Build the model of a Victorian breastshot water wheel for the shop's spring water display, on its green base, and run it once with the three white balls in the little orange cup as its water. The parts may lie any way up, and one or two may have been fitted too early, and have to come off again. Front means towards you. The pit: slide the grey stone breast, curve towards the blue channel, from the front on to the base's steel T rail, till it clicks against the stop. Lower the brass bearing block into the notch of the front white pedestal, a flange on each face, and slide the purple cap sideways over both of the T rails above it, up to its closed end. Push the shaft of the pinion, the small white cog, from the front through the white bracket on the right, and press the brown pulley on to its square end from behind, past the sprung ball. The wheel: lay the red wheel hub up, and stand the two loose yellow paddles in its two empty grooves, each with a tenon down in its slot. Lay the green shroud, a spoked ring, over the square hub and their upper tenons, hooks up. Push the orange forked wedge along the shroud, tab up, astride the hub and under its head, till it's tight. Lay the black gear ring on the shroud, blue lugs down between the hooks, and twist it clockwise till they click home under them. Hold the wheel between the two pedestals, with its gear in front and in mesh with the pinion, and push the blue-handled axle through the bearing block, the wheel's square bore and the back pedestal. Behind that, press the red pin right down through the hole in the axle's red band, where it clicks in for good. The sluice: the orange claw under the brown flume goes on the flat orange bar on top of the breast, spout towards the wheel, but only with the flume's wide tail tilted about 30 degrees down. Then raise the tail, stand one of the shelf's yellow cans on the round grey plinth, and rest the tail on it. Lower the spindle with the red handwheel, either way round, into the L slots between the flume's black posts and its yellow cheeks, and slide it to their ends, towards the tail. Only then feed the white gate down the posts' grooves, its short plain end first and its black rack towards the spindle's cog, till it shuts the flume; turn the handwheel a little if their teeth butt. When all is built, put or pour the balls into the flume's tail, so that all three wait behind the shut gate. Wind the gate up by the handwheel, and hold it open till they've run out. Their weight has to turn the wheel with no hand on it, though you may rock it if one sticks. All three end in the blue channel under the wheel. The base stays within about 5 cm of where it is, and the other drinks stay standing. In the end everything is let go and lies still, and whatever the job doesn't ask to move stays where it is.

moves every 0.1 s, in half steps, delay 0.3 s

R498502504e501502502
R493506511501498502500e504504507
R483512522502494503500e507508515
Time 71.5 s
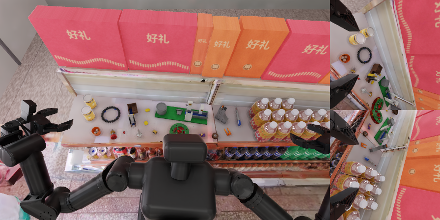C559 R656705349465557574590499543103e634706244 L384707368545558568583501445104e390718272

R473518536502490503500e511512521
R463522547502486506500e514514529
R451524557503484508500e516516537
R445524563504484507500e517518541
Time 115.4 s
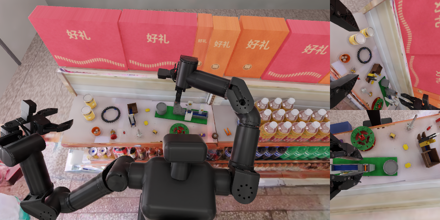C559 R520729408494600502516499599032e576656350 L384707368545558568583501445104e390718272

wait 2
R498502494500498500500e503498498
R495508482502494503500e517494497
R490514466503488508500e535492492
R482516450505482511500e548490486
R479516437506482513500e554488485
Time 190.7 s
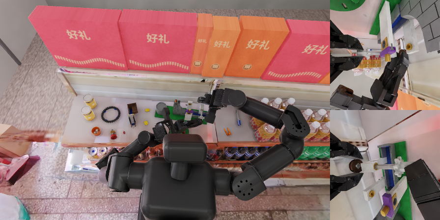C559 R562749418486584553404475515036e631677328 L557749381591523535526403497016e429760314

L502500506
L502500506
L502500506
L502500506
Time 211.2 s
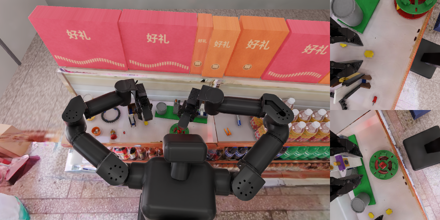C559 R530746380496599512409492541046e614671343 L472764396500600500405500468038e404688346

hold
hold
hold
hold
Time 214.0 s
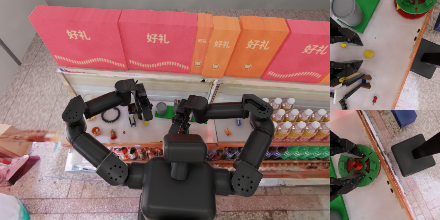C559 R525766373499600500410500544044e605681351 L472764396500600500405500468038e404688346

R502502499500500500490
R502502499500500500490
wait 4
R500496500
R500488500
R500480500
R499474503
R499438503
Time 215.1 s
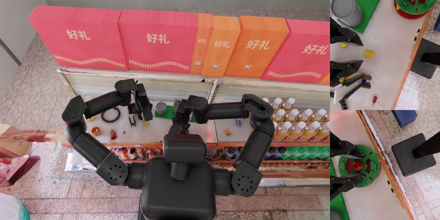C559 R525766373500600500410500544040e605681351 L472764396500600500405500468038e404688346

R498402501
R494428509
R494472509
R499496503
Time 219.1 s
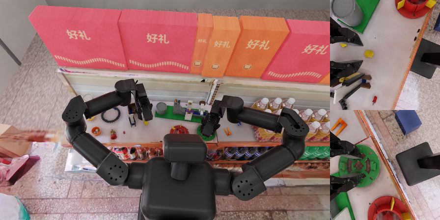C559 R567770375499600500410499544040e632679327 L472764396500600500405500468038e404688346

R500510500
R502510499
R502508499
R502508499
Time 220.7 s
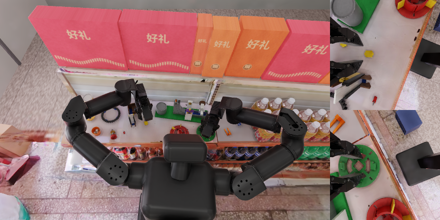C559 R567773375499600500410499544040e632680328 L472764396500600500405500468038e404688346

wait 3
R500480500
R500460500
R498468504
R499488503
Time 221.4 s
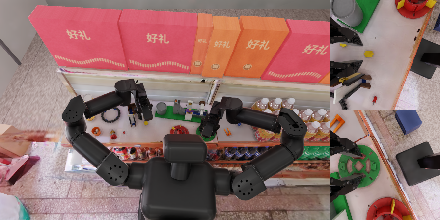C559 R567772375499600499410500544048e632680328 L472764396500600500405500468038e404688346

hold
hold
hold
hold
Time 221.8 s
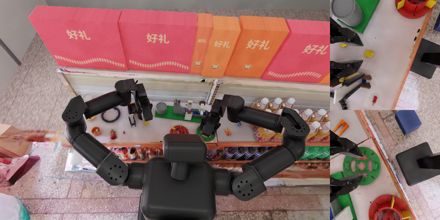C559 R567768375499600500410499544048e632678327 L472764396500600500405500468038e404688346

L500508500
L498514501
L497516499
L497516499
L497514499
L497514499
L498512501
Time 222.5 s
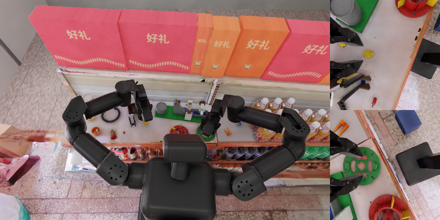C559 R567768375499600500410499544048e632678326 L472766396500600500405500468038e404689346

L498510501
L498510501
L498510501
L497510499
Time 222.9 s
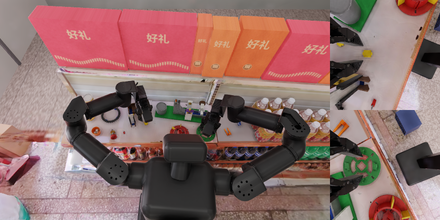C559 R567768375499600500410499544048e632678326 L472768396500600500405500468038e405689346

L498508501
L498508501
L498510501
L497510499
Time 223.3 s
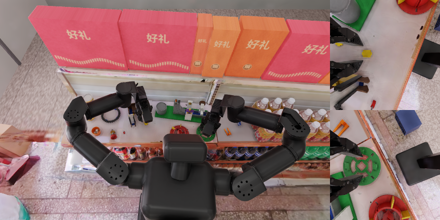C559 R567768375499600500410499544048e632678326 L471769396500600500405500468038e405690346

L497508499
L498508501
L498510501
L498510501
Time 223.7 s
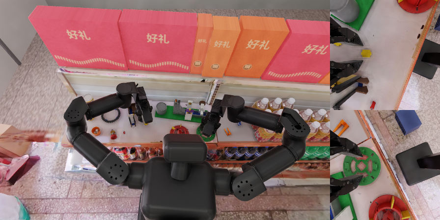C559 R567768375499600500410499544048e632678326 L471771396500600500405500468038e405690346

L500506500
hold
hold
hold
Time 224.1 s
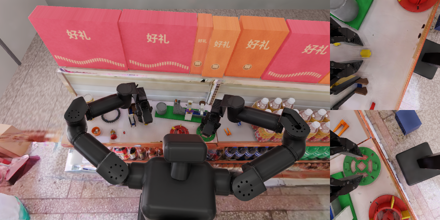C559 R567768375499600500410499544048e632678326 L471772396500600500405500468038e405691346

hold
L498504501
L498506501
L499508498
L499506498
L500504500
L500506500
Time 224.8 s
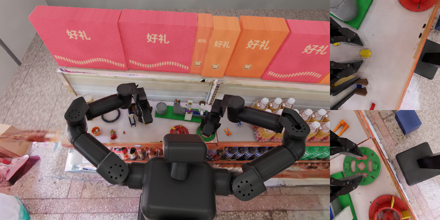C559 R567768375499600500410499544048e632678326 L471773396500600500405500468038e405691347

L500506500
L497504499
L498504501
L498506501
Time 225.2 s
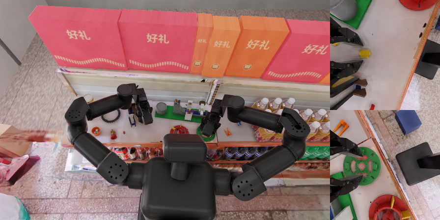C559 R567768375499600500410499544048e632678326 L471774396500600500405500468038e405691347

L500500500
hold
L500498500
hold
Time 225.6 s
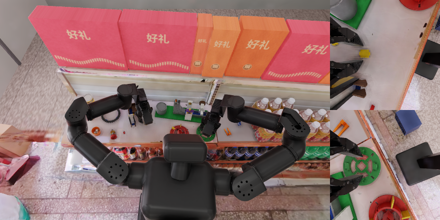C559 R567768375499600500410499544048e632678326 L471774396500600500405500468038e405691347

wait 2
L500496500
L500494500
L500496500500500500473
L502498499499500498473
L502498499499500498480
L502498499500500500491
L502498499500500500491
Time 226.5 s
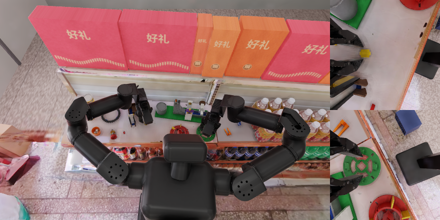C559 R567768375499600500410499544048e632678326 L471773396500600500405500468026e405691347

L502498499499500498491
hold
hold
hold
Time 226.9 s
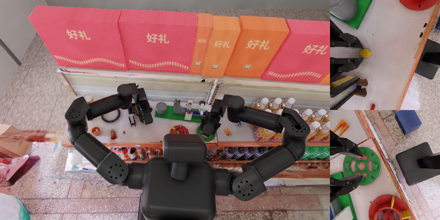C559 R567768375499600500410499544048e632678326 L471773396500600500405500468021e405691347

hold
hold
hold
hold
L503476498
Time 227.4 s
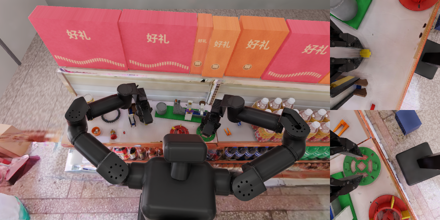C559 R567768375499600500410499544048e632678326 L471773396500600499405500468021e405691347

L505450497
L518440495
L531442492
L522466493
L509488499
hold
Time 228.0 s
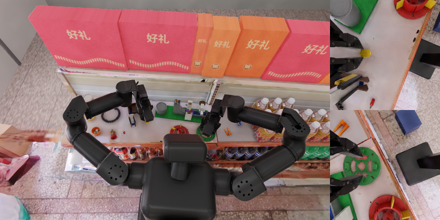C559 R567768375499600500410499544048e632678326 L474764394501600499406500467021e405689346

hold
L507502493499500498490e499502498
L526508477493496488490e495508496
L550514456481490474490e490518492
L566516440472482463490e484526486
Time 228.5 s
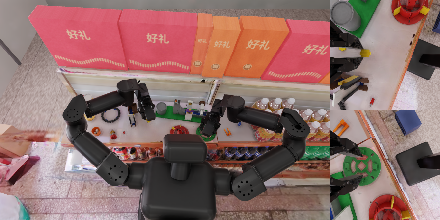C559 R567768375499600500410499544048e632678326 L476761394501600499405501467021e405687347

L579510431467476455490e481532481
L585498432461470449490e478536476
L585484439458464448490e476538473
L579474453456458450490e475538468
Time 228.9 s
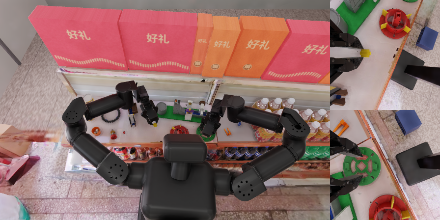C559 R567768375499600500410499544048e632678326 L488763384524596486411516457021e404691345

L570468468454454453490e476536466
L554470487454450458490e478532464
L540472503456450464490e478528464
L523480514459454472490e481522467
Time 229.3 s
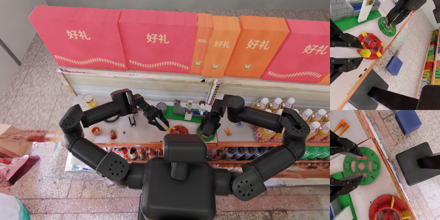C559 R567768375499600500410499544048e632678326 L507757374564572472437529428021e399698340

L512490519463458479490e484518470
L503498519467464485490e486514474
L498502515475474490490e490510480
L498504508487484494490e494506487
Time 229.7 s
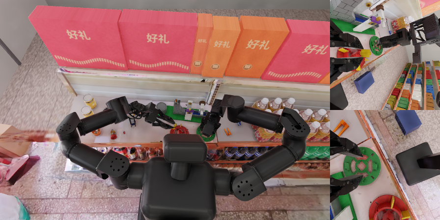C559 R567768375499600500410499544048e632678326 L516750376588545482473514405021e395703333

L497504502494494499490e496502493
hold
hold
hold
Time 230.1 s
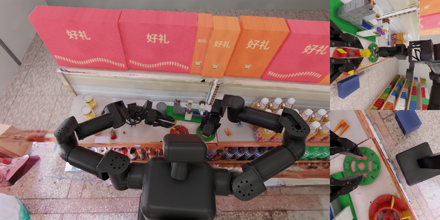C559 R567768375499600500410499544048e632678327 L516750378593537491490501401021e393704330

hold
R447466521506488513500e485486517
R326380551516462540500e448458552
R229298546523442559500e414436573
R322360522516462537500e439456546
R392410497509474522500e461472525
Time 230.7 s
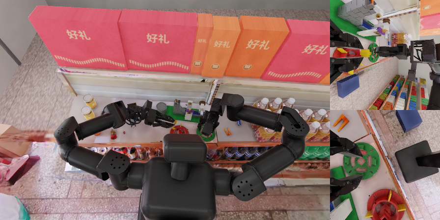C559 R558762377490600501408491537048e630677329 L516750378593536491490501401021e393704330

R442454494504486514500e481488512
R474476500503496505500
hold
hold
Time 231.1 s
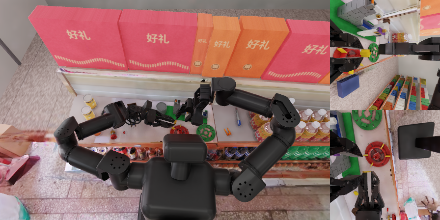C559 R524737380464593504407464510048e619669338 L516750378593536491490501401021e393704330

hold
R496508500e499502503
R491522501e495508508
R490526499e494508509
R495518496e496506505
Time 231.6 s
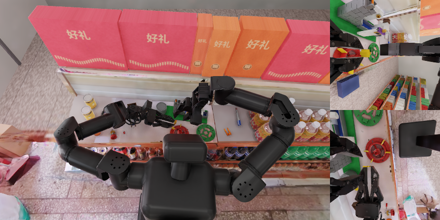C559 R522735380463593505408463510048e618668338 L516750378593537491490501401021e393704330

R498506497
hold
hold
hold
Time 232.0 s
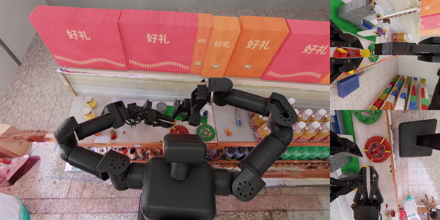C559 R521738380463593505408463510048e617669339 L516750378593536491490501401021e393704330

R497506499500498500467
R496510500500498500467
R497512502500500500476
R497512502500500500491
R497510502
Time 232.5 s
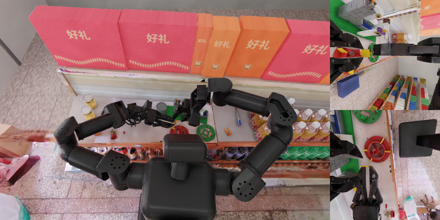C559 R520739380463593504408463509032e617669340 L516750378593536491490501401021e393704330

R497510502
R497510502501502497500
R498510501
R497510499
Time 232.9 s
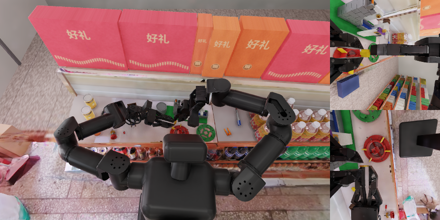C559 R520741380463593504408463509016e616670340 L516750378593536491490501401021e393704330

R498510501
R498510501
R498510501
R497510502
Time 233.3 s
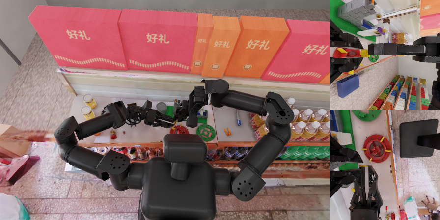C559 R519742381464593505407464509016e616670341 L516750378593536491490501401021e393704330

R497508502
R498504501500500500484
R501502502500500500484
R501502502500500500491
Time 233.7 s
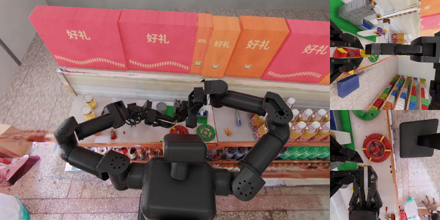C559 R518744381464593505407464509016e615670342 L516750378593536491490501401021e393704330

hold
hold
hold
hold
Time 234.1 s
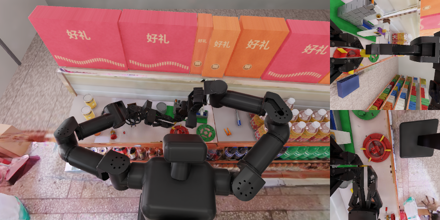C559 R518744381464593505407464509003e615670342 L516750378593537491490501401021e393705330

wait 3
R509492499 L502500499502500499514
R515482498 L502500499502500499512
R518476498 L500502500500500500509
R512476497
R510476496
R510476496
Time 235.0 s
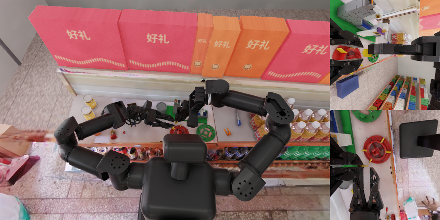C559 R520743381464593505407464510003e616670341 L516750378593536491490501401030e393705329

R507482496
R501488497 L493500500
R498494497 L488498500
R498494497 L487496501
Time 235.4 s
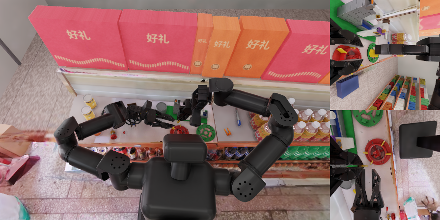C559 R523739381464593505407464510003e618669339 L516750378593536491490501400032e393705329

R498494497 L488494503
R498494497 L488492503
R498494497 L490492504
R498494497 L492492503
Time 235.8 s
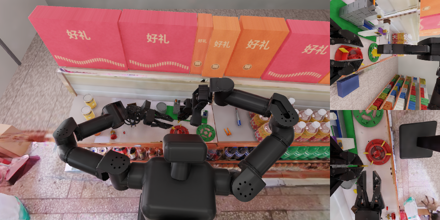C559 R523739381464593505407464510004e618669338 L514750378593536491490500401032e392704328

R497496499 L492494503
L492494503
L493494504
L495492503
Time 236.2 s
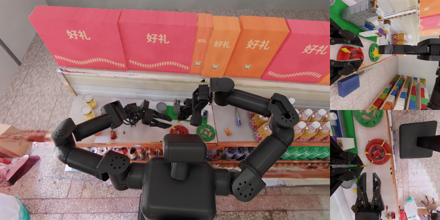C559 R523738380464593505407464509004e618669338 L512749378593536491490501401032e392704327

L495492503
L494494502
L494494502
L494494502
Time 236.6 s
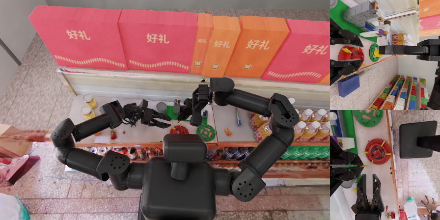C559 R523738380464593505407464509004e618669338 L511749379593536491490501401032e391703326

L495492503
L495492503
L493494504
L493494504
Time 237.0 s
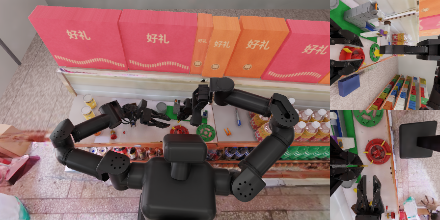C559 R523738380464593505407464509004e618669338 L509749379593536491490501401032e391703326

L497494502
L498494501
L500496500
L500496500
